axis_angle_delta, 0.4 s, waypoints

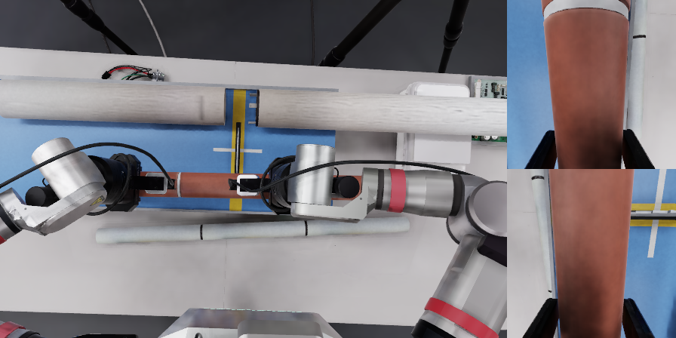R 259 -58 219, -9 15 -99, 100 3 -8, 57. L 250 269 216, -9 -16 -98, -100 -2 9, 57. Camera 309 23 1095, -1 -2 -100, 5 -100 2

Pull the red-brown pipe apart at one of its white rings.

right position: 5.3 -8.0 0.0; rotation: 0.72 -0.02 -0.70 0.6; gripper: 1.6
left position: 5.7 -8.1 0.0; rotation: -0.02 -0.31 -0.95 0.5; gripper: 1.6
